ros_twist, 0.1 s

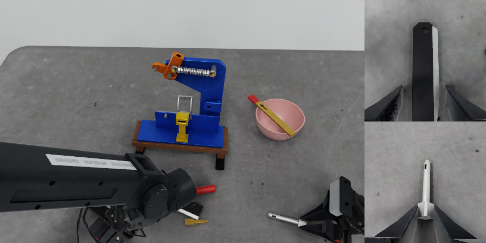R 235 -257 14, 22 67 -71, 95 -32 -1, 16. L 245 123 13, 30 41 -86, 81 -59 1, 45. Camera -39 -9 618, 67 0 -74, 0 -100 0

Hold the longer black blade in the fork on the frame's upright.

right_twist: {linear: {x: 0.000, y: 0.000, z: 0.000}, angular: {x: 0.00, y: 0.00, z: 0.00}}
right_gripper: {position: 0.000}
left_twist: {linear: {x: -0.004, y: -0.002, z: 0.015}, angular: {x: 0.00, y: 0.00, z: 0.00}}
left_gripper: {position: 0.040}
